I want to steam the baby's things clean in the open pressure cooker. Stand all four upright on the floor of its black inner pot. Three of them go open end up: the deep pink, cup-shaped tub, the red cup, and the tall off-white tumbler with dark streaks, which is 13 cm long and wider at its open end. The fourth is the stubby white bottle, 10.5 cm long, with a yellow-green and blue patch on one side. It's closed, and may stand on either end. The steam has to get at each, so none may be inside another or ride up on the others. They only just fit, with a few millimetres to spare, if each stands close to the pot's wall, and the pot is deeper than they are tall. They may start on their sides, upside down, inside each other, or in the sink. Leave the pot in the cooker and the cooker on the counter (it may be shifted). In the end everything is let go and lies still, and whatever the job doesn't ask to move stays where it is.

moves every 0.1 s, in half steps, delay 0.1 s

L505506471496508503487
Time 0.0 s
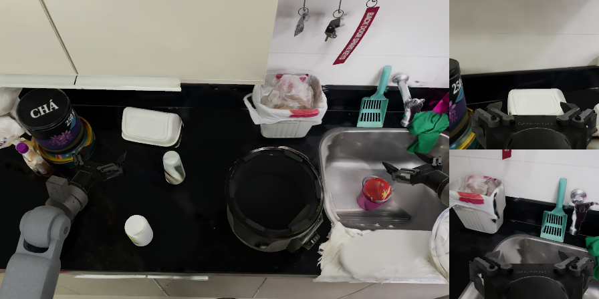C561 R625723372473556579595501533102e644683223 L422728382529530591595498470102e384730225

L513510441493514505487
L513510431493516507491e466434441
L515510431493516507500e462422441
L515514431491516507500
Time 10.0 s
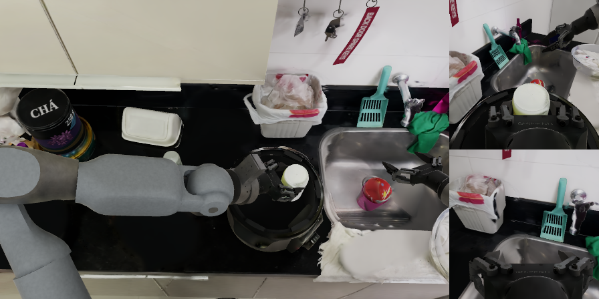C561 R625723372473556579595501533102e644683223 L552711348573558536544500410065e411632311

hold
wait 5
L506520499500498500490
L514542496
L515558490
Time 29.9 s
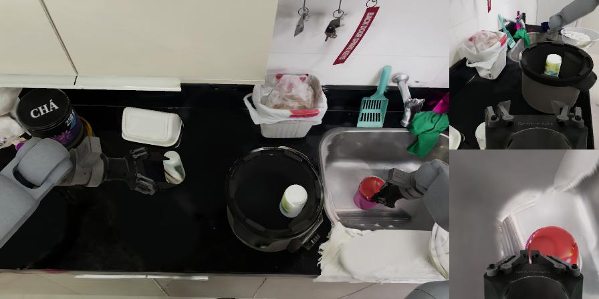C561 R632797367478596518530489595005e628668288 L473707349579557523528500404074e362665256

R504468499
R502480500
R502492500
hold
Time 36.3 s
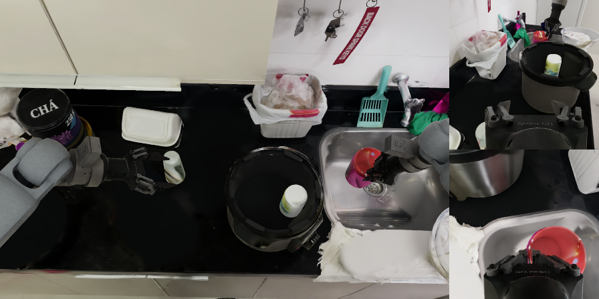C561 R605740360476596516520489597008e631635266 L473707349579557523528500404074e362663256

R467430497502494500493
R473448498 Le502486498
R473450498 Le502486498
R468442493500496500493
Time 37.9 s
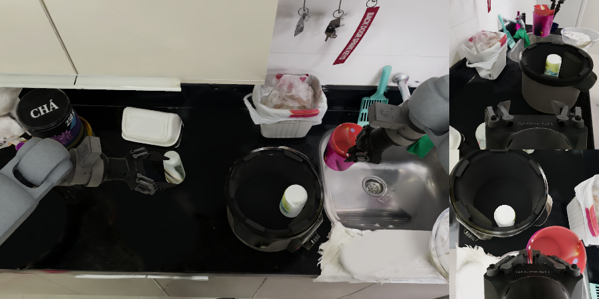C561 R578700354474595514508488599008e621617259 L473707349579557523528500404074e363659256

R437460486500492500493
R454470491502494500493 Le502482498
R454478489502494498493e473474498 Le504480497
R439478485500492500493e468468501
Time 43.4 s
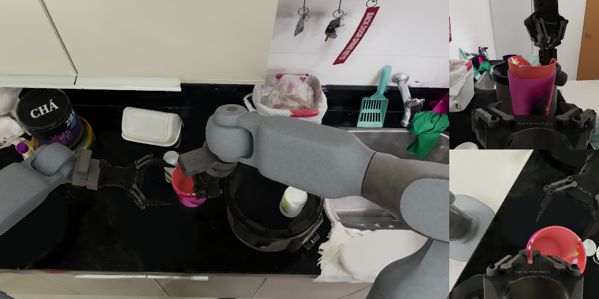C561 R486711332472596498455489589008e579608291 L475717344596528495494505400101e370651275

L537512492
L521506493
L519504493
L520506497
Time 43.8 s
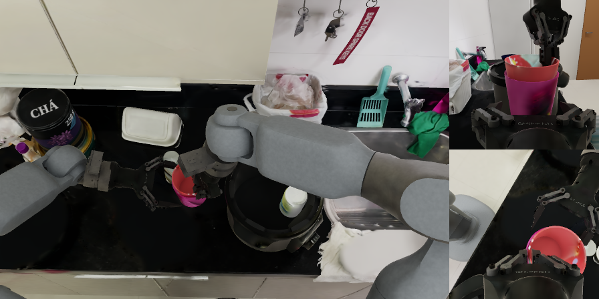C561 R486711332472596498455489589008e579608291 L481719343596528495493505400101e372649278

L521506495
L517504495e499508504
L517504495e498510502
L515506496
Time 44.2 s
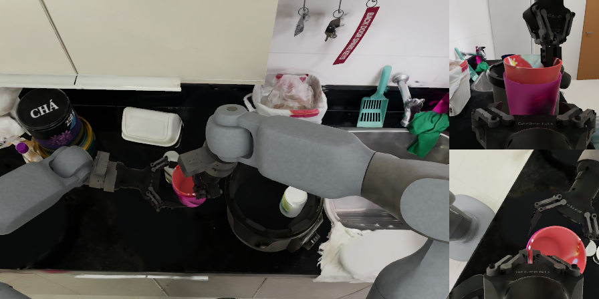C561 R486711332472596498455489589008e579608291 L484720343596528495493505400101e373649280

L515506496
L511504494
L505502495500500500464
L503502495500500500464
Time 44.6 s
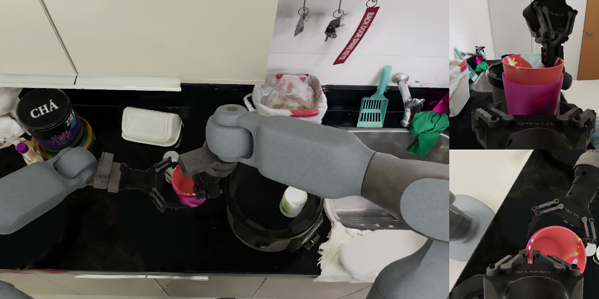C561 R486711332472596498455489589008e579608291 L486721343596528495493505400097e373650281

L502502498500500500473
L502500498500500500481
L502500498500500500481
L502500498500500500481
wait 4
R500500500500498502514
R500500500500498502511
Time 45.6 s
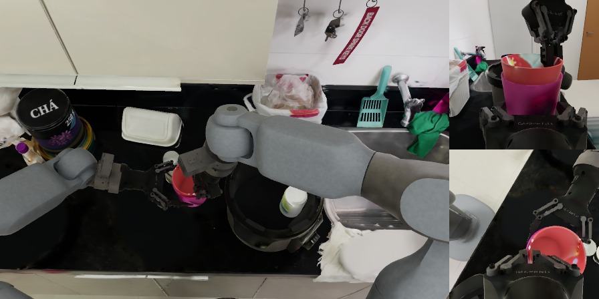C561 R486711332472596498455488588008e579608291 L487721343596528495494505400085e373650281

R500502500500500500508
hold
hold
hold
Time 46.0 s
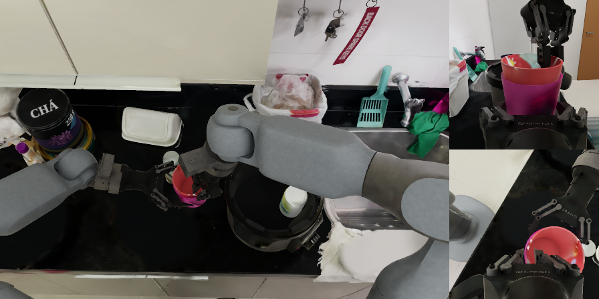C561 R486711332471596498455488588017e579608291 L487721342596528495493505400085e373650281

hold
R504490499
R506478501
R507468505
R507466507
R505480507502500500483
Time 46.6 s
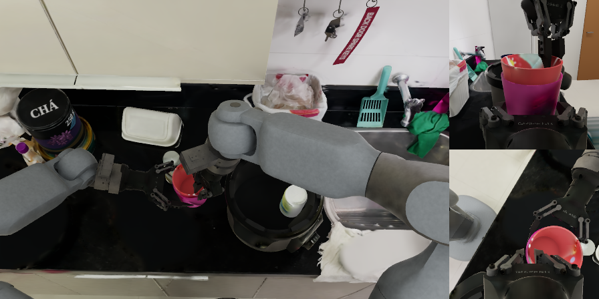C561 R487707332472596497454489588017e580607290 L487721342596528495493505400085e373650281

R501492506502500500483e509506503
R500498502500500500490e507508505
R500498502500500502495
R501496504500500500495
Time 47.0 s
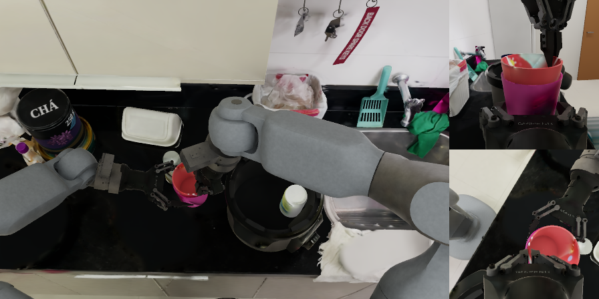C561 R487706332472596498454489588006e581608290 L487721343596528495494505400085e373650281

R501498504500500500495
hold
hold
hold
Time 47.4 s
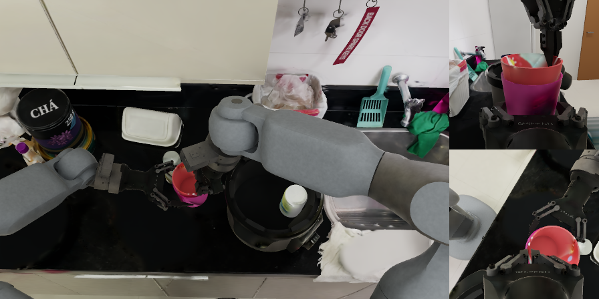C561 R487706332472596498454489588006e581608290 L487721343596528495494505400085e373650281

hold
R500492502
R500486502
R500480502
R500480500
R500486500
R500494500
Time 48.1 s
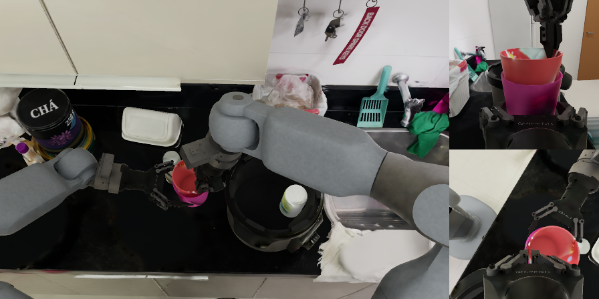C561 R487703332472596498454489588006e581607289 L487721343596528495494505400085e373650281

hold
hold
R500470500
R502442498
R502430500500502502495
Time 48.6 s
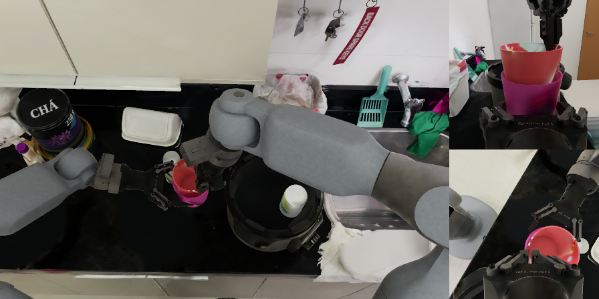C561 R488699332472596498454489588006e582606287 L487721343596528495493505400085e373650281

R504432499
R532458507499510506495
R555482516500520512495
R569498515498522511495
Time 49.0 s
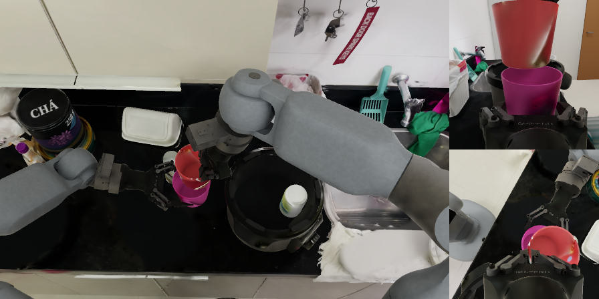C561 R492688334469595500460487590005e586604282 L487721343596528495493505400085e373650281

R568506505497520507495
R567510503499520504495
R571514501500520502495e539494449
R571520501500520498495e524486446
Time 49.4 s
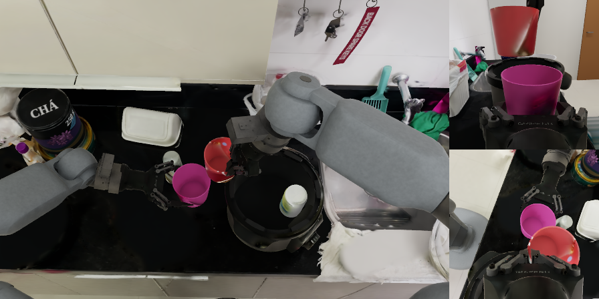C561 R504688337464593504473485595005e598607277 L487721343596528495493505400085e373650281

R573522499501520494495
R570524497501520492495
R567530503497520492495
R564534510495520495495e494486475
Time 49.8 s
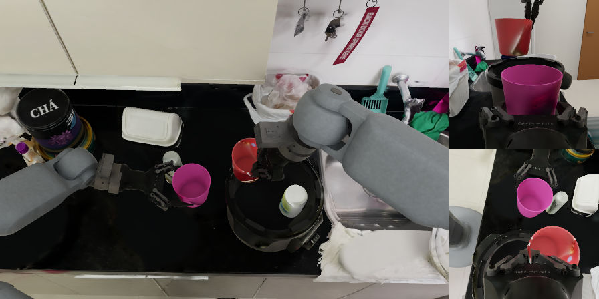C561 R520692339469594511490485598005e604605267 L487721343596528495493505400085e373650281

R563536514495520495495e486482476
R553544512495516495495
R535552507495510497495
R526550500496508499495e486492504
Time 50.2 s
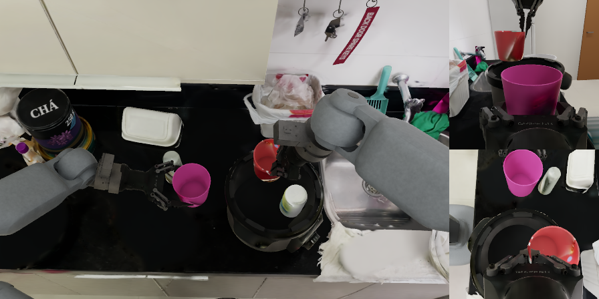C561 R532699343473595513502487599005e603603264 L487721343596528495493505400085e373650281

R516534497496504499495e475484498
R509528494
R501528496
R499530492
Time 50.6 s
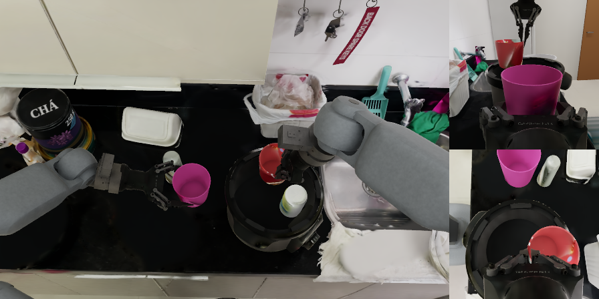C561 R535705344474596513505487599005e601602264 L487721343596528495493505400085e373650281

R499526492e478488501
R497522492e474484500
R501520494
R499518494
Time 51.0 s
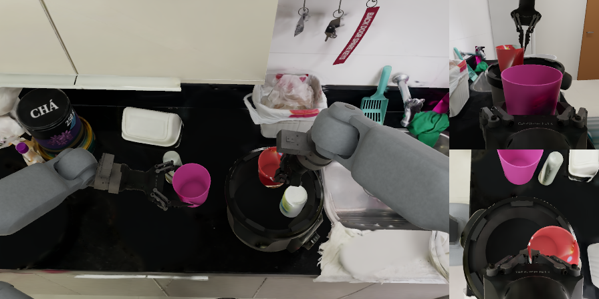C561 R535709344474596513505488599005e599601265 L487721343596528495493505400085e373650281

R499520492
R499516492
R499510492e486492500
R499506494e486492498
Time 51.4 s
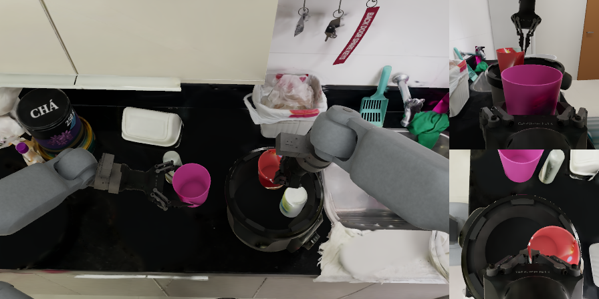C561 R535712344474596513505488599005e598601266 L487721343596528495493505400085e373650281

R499504494
R497504494
R497504494
R499502496
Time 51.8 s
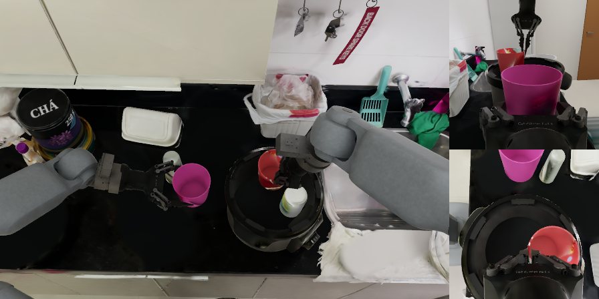C561 R535712343474596513504488599005e597601266 L487721343596528495493505400085e373650281

R499502496
hold
hold
hold
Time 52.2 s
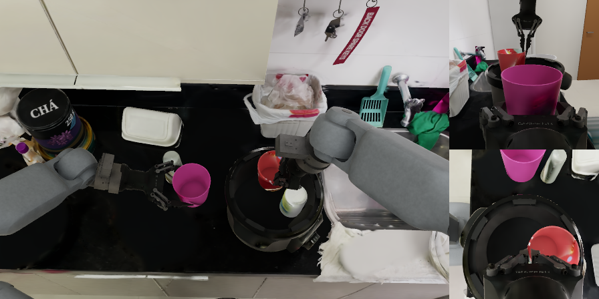C561 R535712343474596512504489599005e597601267 L487721343596528495493505400085e373650281

hold
R499520508496500501495
R501540518492500501495
R503560516
R504566510
R502568500
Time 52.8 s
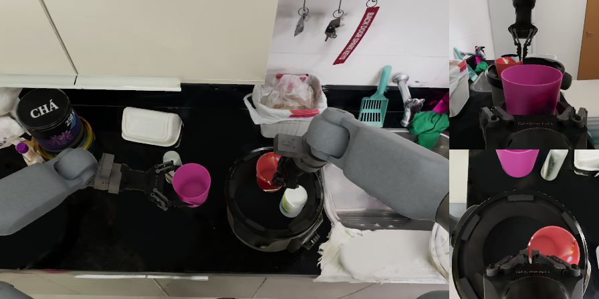C561 R535721346473596509505491600005e596603273 L487721343596528495493505400085e373650281

R502562498
R502546498
R502536498
R500532500
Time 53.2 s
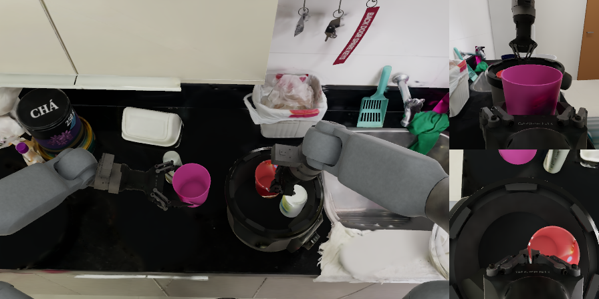C561 R535731346473596509505492600005e596607279 L487721343596528495493505400085e373650281

R502530498
R502520500
R502516500
R500516502
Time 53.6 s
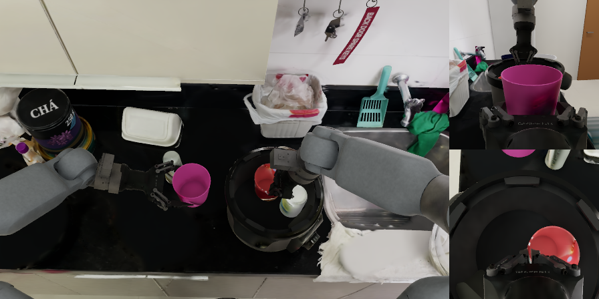C561 R535736346473596509505492600005e596609282 L487721343596528495493505400085e373650281

R500518500
R502518500
R502516500
R502514500
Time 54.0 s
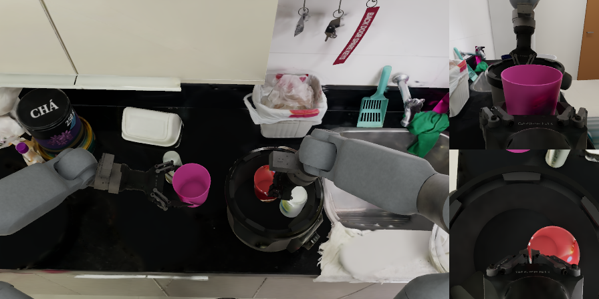C561 R535739346473596509505492600005e596610283 L487721343596528495493505400085e373650281

R500508500
hold
hold
hold
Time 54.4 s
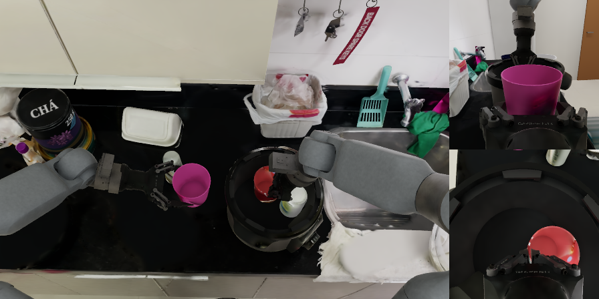C561 R535740346473596509505492600005e596610284 L487721343596528495493505400085e373650281

R502500500500500500514
R502500500500500500511
R500500500500500500508
hold
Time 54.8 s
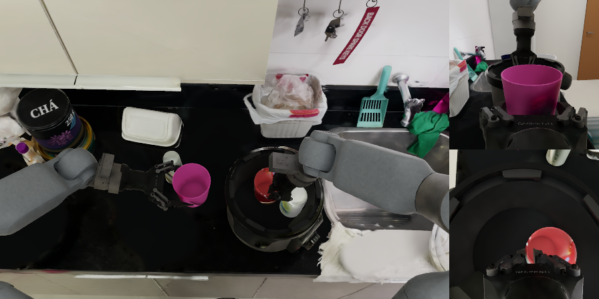C561 R535740346474596509504492600014e596610284 L487721343596528495493505400085e373650281

hold
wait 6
R504474497 L511486504507488507490
R506448497 L519474507514476514490
R505428503 L528460498516478512490
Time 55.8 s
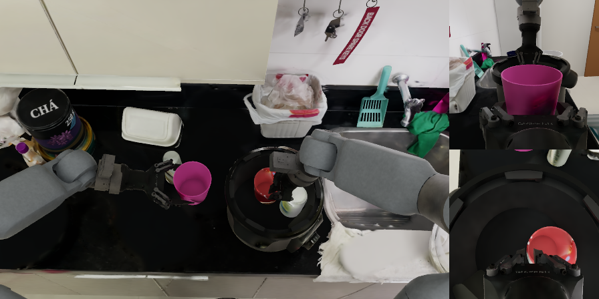C561 R535737345474596508504493600015e596609282 L487720345594533503501508400085e371650277

R501424506 L527466492516482510490
R497434509 L519474495511486508490
R489438506504498499515 L519476495509486509490
R480432503506494497515 L518476501512484510490
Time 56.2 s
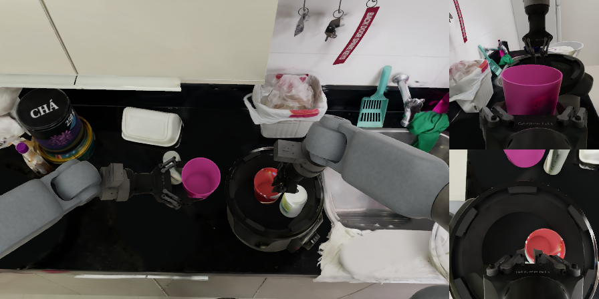C561 R536724345474596508504493600017e596604275 L491714346590539520514518403085e366651266

R474428504506494497511 L521474495514484510490
R468430505508492497500 L520476497514484510490
R464432504507490495500 L521474495512484510490
R462434502507488495500 L520474497512484510490
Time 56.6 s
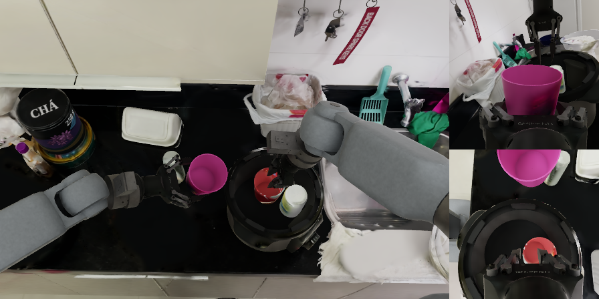C561 R531711345476597510498489599030e592600270 L494710347583543536525528408085e365653261

R460436504509488494500 L522472497514486510490
R460434504509488494500 L520476499512484512490
R460436504509488494500 L520476499512484512490
R457438507511488494500 L513484494507494507490
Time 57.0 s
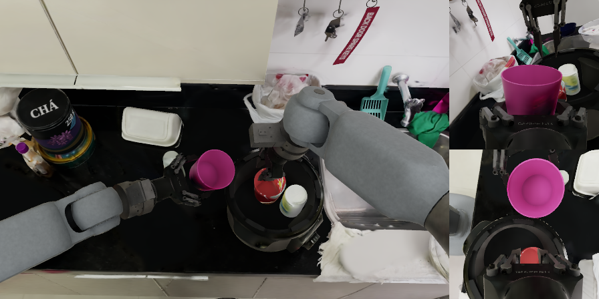C561 R523699344479597513490485598030e586596266 L497705349573546551535538415085e366648261

R452440506513484494500e480490491 L507496493
R450442506513484494500e485494494
R446444505513484494500
R444448507515484492500
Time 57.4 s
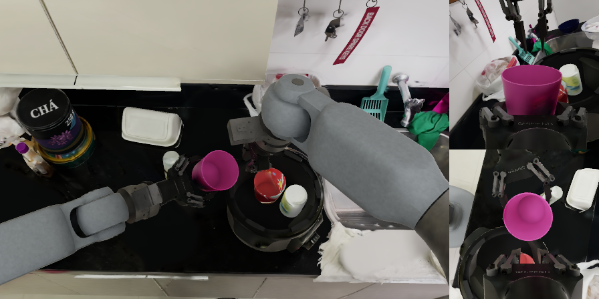C561 R514688345482597518479478595030e582593264 L498704348572547552535540416085e367645262

R446452506515484492500
R464468506510490496500e493500507
R470476505508492497500e503506516
R468480505506490497500
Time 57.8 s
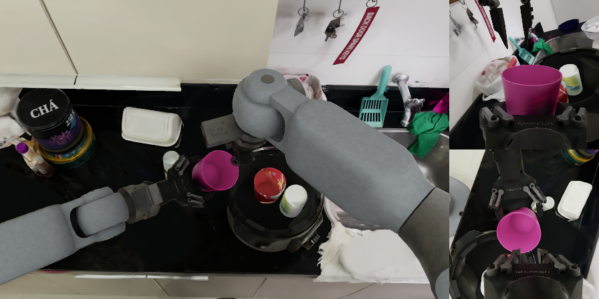C561 R506680346485596525469471591030e577592263 L498704348572547552535541416085e367645262

R466480503506490497500
R474484504506494497500
R480486503506494497500
R482488503504494497500e502506514
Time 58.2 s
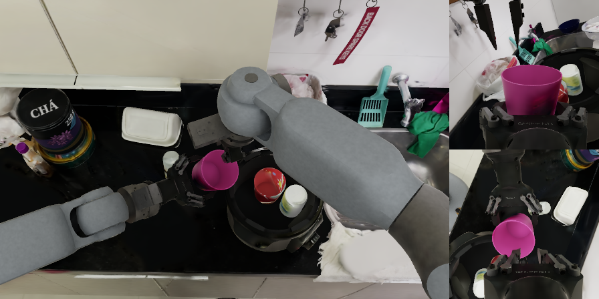C561 R501677347486595528464469588030e575592265 L498704348571547552535541416085e367645262

R484488503504496497500e505508517
R482490503
R484490503502496500500
R486492502504496497500
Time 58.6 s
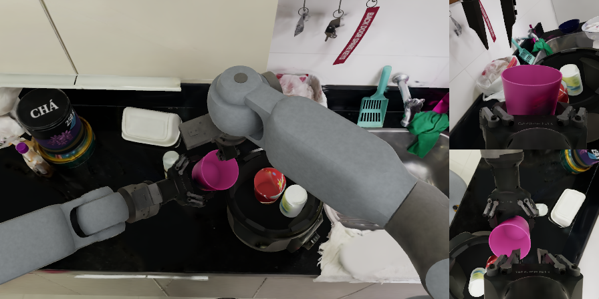C561 R498675347486595530461467586030e574593267 L498704348571547552535541416085e367645262

R492494499
R496496501e505504505
R498496502e507504507
R496498499
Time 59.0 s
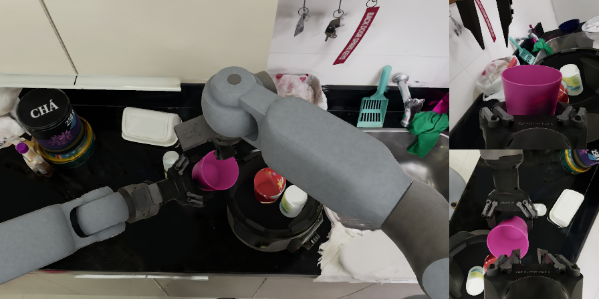C561 R497675348487594531459467585030e574593267 L498704348571547552535541416085e367645262

R498496500
R498498500
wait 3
R495524509498500502500
R494546515
R499546508
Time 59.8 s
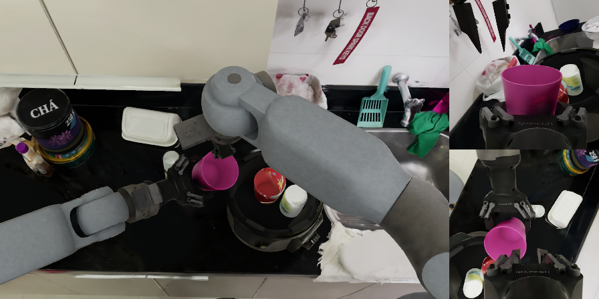C561 R496675349486594531459466585030e574593268 L498704348571547552535541416085e367645262

R501540506
R497536509e506512525
R499536506e508514525
R498522500
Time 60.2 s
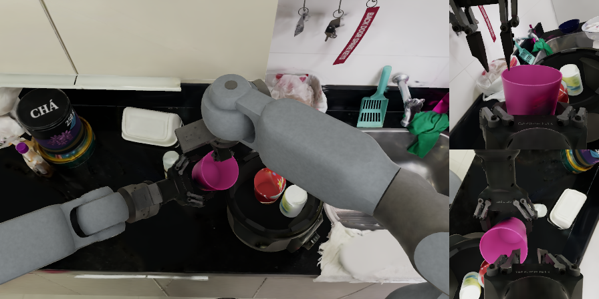C561 R495684351486594530460467585030e574595274 L498704348571547552535541416085e367645262

R498516502
R499516504
R499518504
R500520502
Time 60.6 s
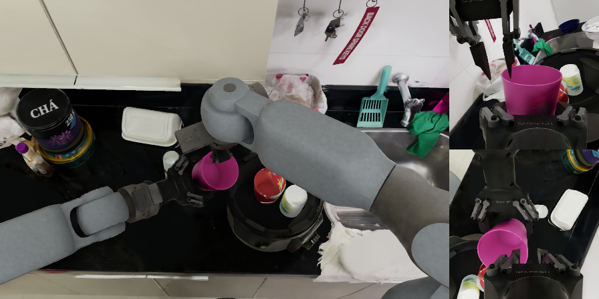C561 R495686352485594530460467585030e574597276 L498704348571547552535541416085e367645262

R501520504
R503520504
R503516504
R504510501500500500470
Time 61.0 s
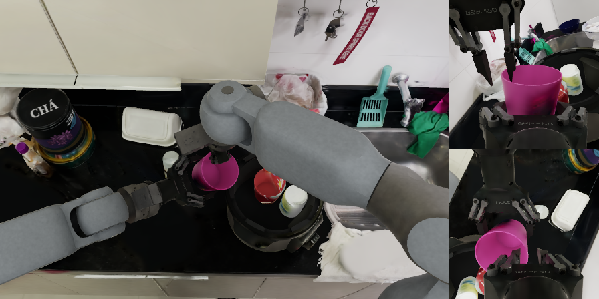C561 R494689353485594530460467585030e574597277 L498704348571547552535541416085e367645262

R504506499500500500470
R504506499500500500481
L501500496
L501500496
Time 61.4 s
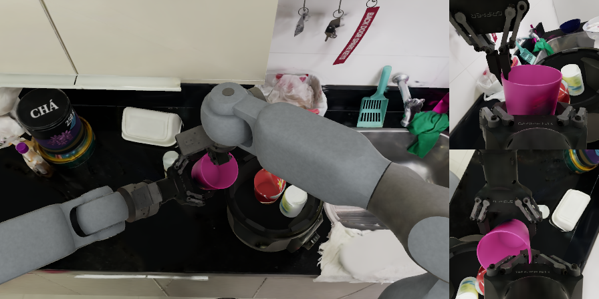C561 R494690353485594530459467585005e574598278 L498704348571547553535541416085e367645262

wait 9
L502498498502500500517
L502498498502500500517
L502500498500500500513
L497502505
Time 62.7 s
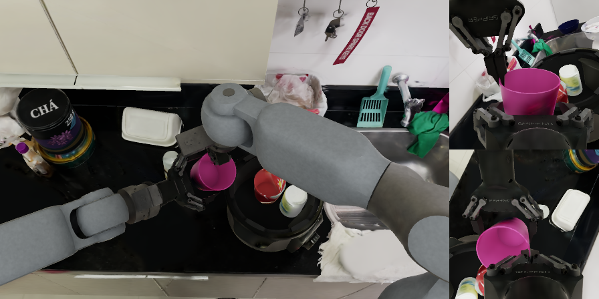C561 R494691353485594530460466585003e574598278 L499704347572546552535541416099e367645262

L497502505
L497502505
L499502504
L477488485
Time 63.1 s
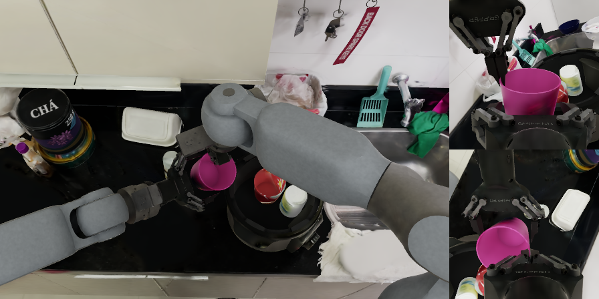C561 R494691353485594530460466585003e574598278 L498704348571546552535541416101e367647261

L457472468
L476478474
L482480477
L471480472
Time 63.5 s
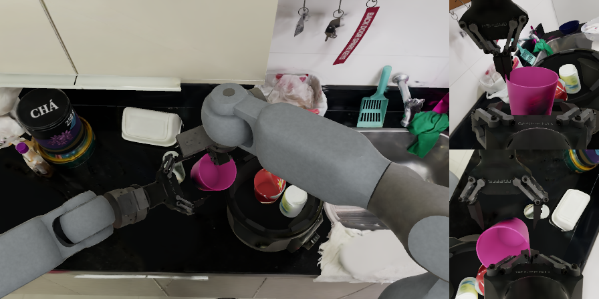C561 R495691353485594530460466585003e574598278 L493700344571546553536541416101e362660254

L476474474
L489480483e508576487
L490484487
L485490484
